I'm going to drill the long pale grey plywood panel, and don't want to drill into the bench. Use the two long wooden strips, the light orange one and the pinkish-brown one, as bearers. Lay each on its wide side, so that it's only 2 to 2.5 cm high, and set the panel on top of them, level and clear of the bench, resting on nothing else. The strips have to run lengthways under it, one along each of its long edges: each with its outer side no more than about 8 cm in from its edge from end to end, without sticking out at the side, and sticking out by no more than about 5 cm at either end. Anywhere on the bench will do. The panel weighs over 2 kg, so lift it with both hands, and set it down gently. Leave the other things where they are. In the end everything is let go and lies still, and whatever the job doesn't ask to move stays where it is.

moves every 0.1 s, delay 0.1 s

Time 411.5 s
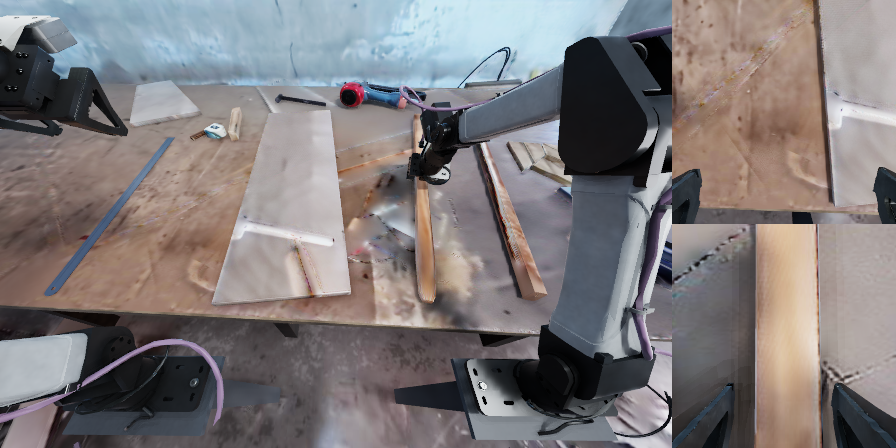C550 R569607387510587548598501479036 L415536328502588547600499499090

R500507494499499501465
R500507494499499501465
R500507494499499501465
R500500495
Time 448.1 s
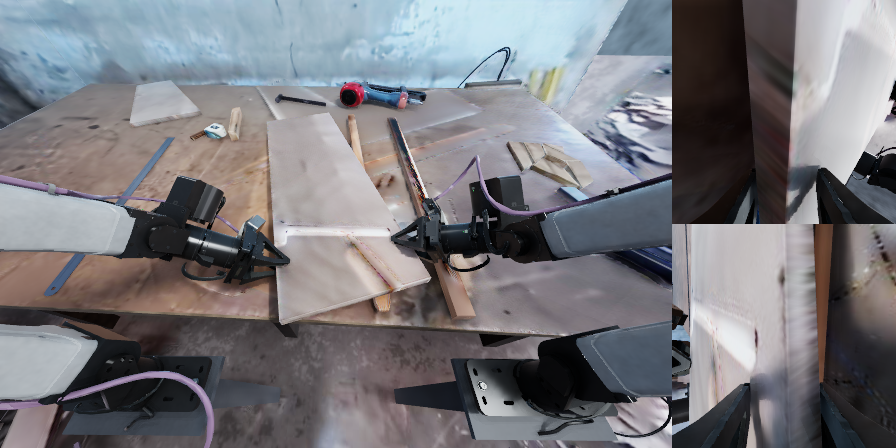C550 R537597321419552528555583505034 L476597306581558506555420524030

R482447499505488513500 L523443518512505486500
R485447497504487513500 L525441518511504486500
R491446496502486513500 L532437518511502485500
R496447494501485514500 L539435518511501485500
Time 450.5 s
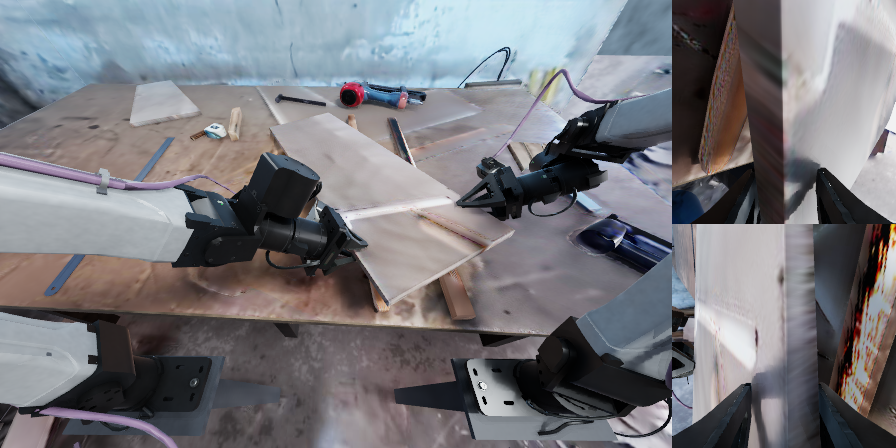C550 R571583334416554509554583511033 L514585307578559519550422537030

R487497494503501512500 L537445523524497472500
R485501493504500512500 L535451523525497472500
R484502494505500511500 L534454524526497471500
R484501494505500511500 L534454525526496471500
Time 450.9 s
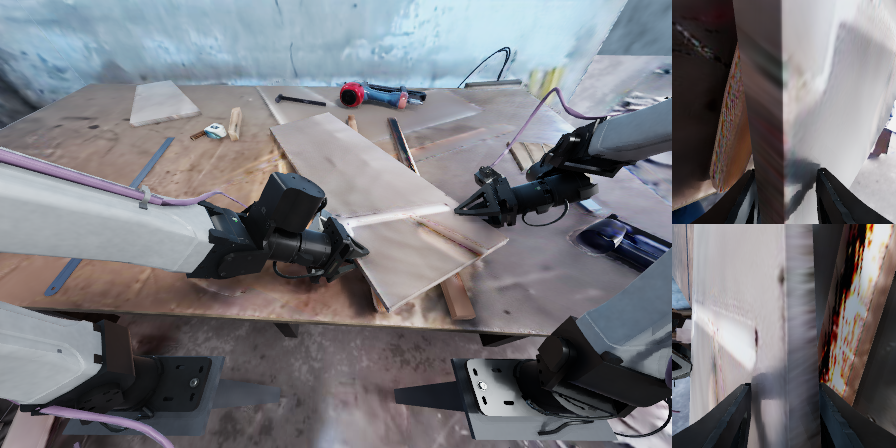C550 R572591334416554512555582515034 L515593307578559521550421534030

R483500494504500511500 L533454525526496471500
R482499494504500512500 L533454526525495472500
R481496493502500512500 L531452526524495473500
R481493493500500513500 L530451526522495474500
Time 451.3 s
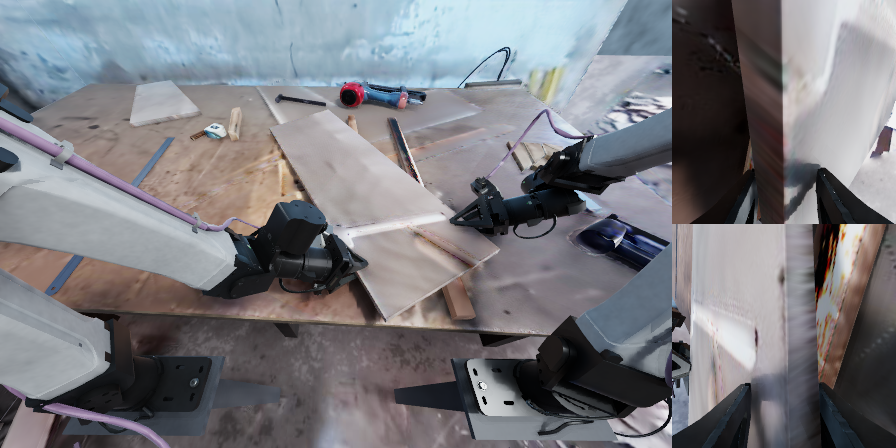C550 R573598333417554515556580521034 L516602306579557523550419529030

R483491493499500511500 L525456523518495479500
R486491493498500509500 L520465520514495484500
R489493494498499507500 L514473516511495488500
R491497495499499505500 L509484513508495493500
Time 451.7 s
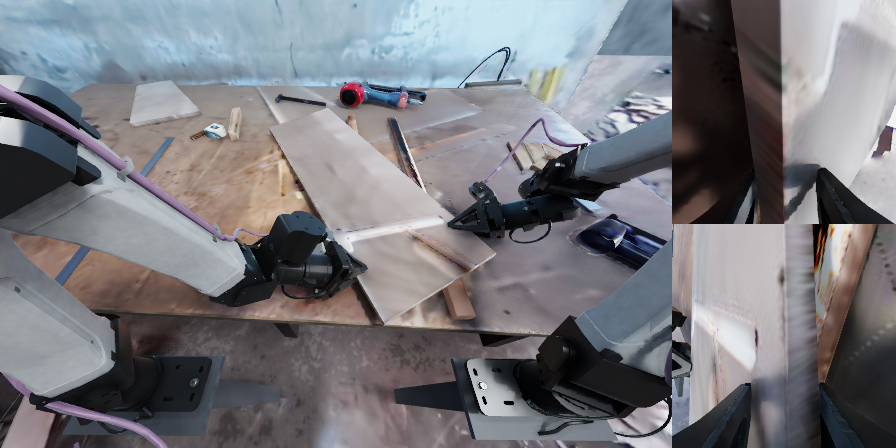C550 R572599333417554516556580522034 L516605306579556524549418528030

R493498496499499504500 L505491511506495495500
R495500497500499502500 L501497508504495498500
R495500497 L502497508505495498500
R495500497 L502497508504495498500
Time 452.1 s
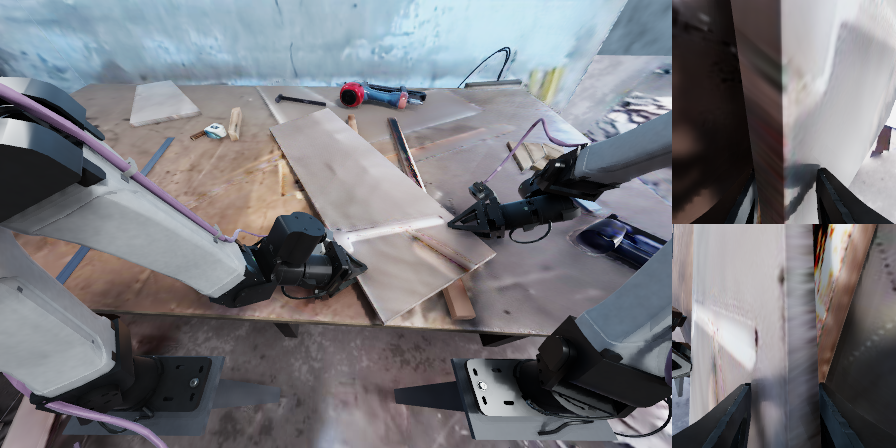C550 R572599333417554516556580522034 L516605306580555524549417528030

R495500497 L502497509504495498500
R495500497 L502497509504495498500
R495500497 L502497508504495498500
R495500497 L502497509504495498500
R495500497 L502497509504495498500
R495500497 L502497509504495498500
R495500497 L501497508504496498500
R496500497 L501497508504496499500
R497500499 L500497507503498499514
R499500500499500502500 L498497506503499500500
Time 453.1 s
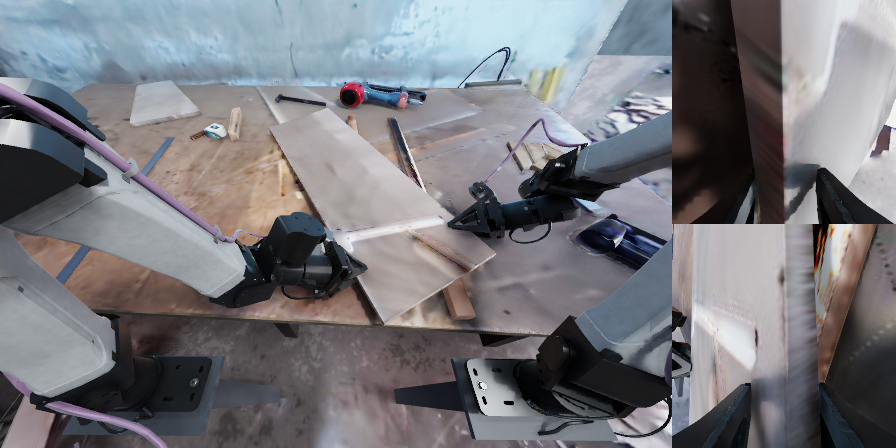C550 R572599333417554516556580522034 L516605306580555524549417528034

R502497506499500502514 L493496507503498500505
R506494512500499502507 L488493508503497499500
R507489523 L480488515504495498500
R506483529 L474485520504494499500
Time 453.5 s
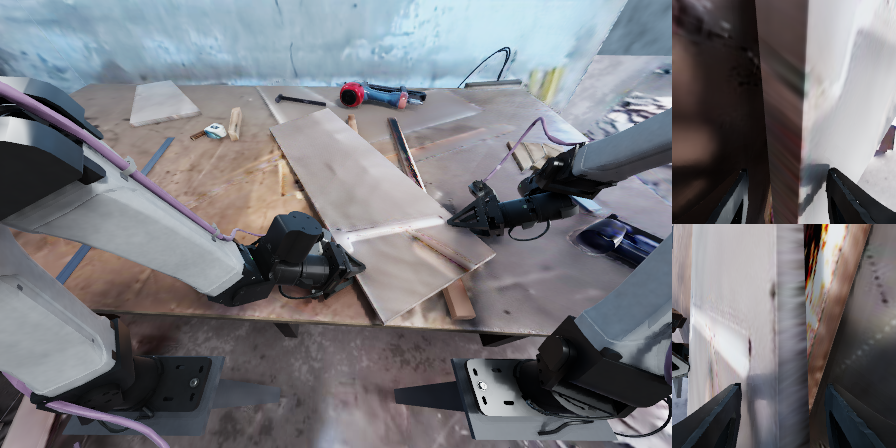C550 R574599338417554516556579524041 L512606306579557523551419528040

R495482538 L470481536505494499500
R483484545497500503500 L470479548506496498500
R471488552496502504500 L468482561507496498500
R466492559496504504500 L471483569509496499500
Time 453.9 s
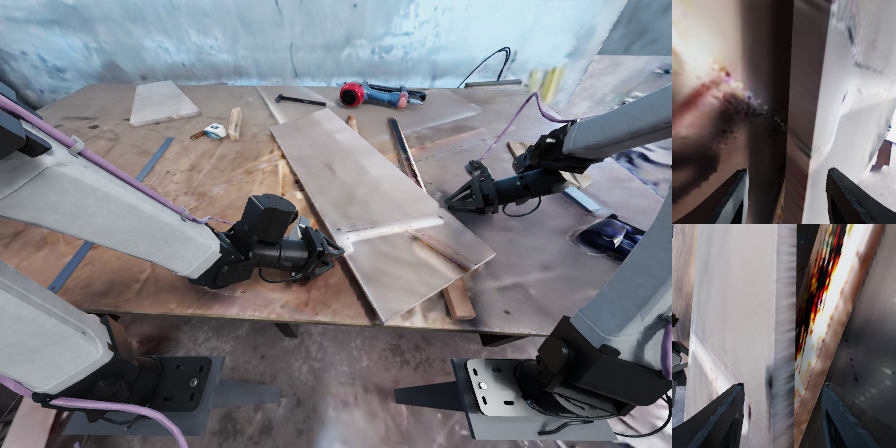C550 R571595352418555516557577528041 L500604320576558530549419533040

R466494565497506504500 L473484573510496500500
R466495571499506504500 L472490573510497501500
R467495572499507504500 L470495573509496502500
R466495572500507504500 L469496573508496503500
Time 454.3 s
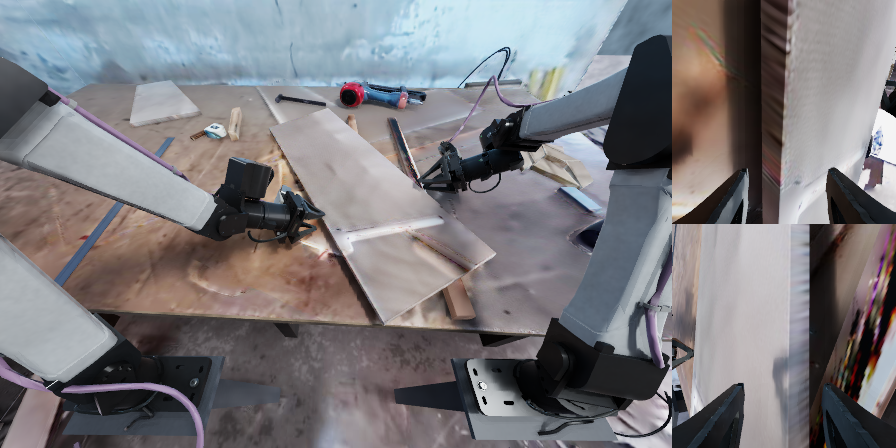C550 R560595374418554518557577528041 L489601344573555539546417531040

R467496569499507504500 L470495573508495503500
R468497568499506503500 L471493573509495503500
R472499558499505502500 L476495563508496502500
R476501547498505501500 L481498553506498502500
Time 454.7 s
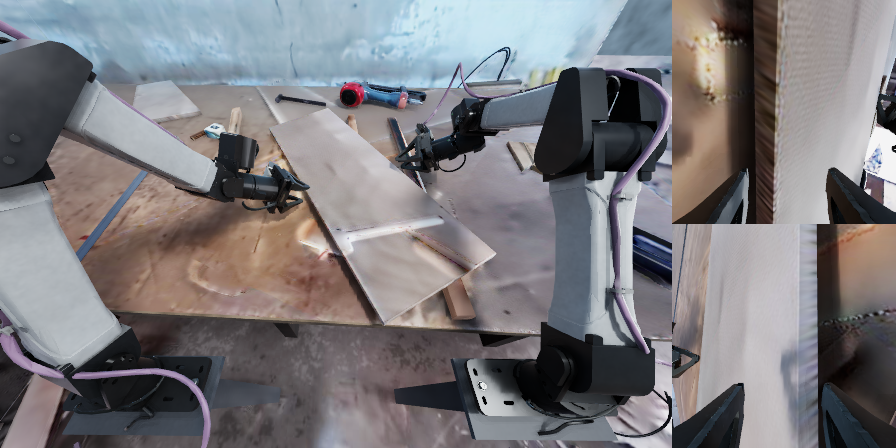C550 R548594396417551523556578529041 L479600367569554547545416530040

R485504528496504500500 L490499535504500502500
R492505516495504500500 L496499524503500502500
R498505506495503499500 L500498513503500501500
R502504503496503499500 L501497509503500501500
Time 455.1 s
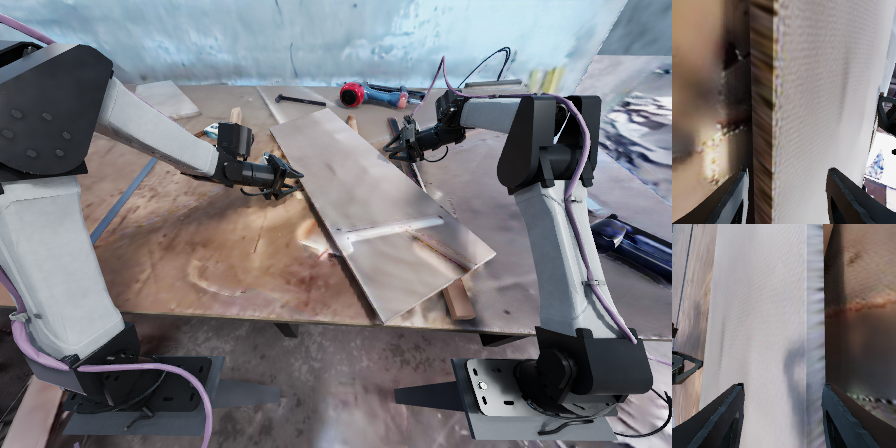C550 R543595403417551524556579526041 L476601375569555547546416530040

R502503503498502499500 L500497509504499501500
R501502502 L500495510505499501500
R501502502 L500495511505499500500
R501502502 L500495511505499500500
